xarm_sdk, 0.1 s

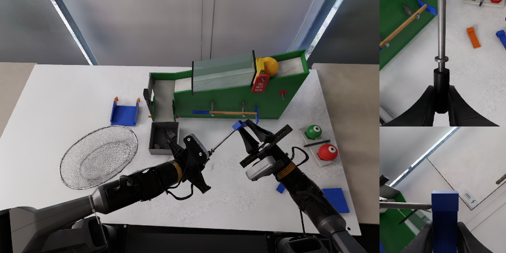R 285 -119 336, 73 66 15, 34 -55 76, 23. L 222 -11 245, 52 -55 -66, -78 -62 -9, 14. Camera 3 0 875, 46 5 -89, 6 -100 -2
right.set_servo_cartesian([284.8, -119.4, 335.6, 78.7, -39.3, 139.4])
right.set_gripper_position(198)
left.set_servo_cartesian([222.1, -10.5, 245.1, -172.0, -48.2, -57.3])
left.set_gripper_position(118)

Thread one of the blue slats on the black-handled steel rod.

right.set_servo_cartesian([284.8, -118.6, 330.8, 80.2, -39.5, 138.8])
right.set_gripper_position(102)
left.set_servo_cartesian([222.3, -12.1, 247.9, -172.1, -48.9, -57.3])
left.set_gripper_position(0)
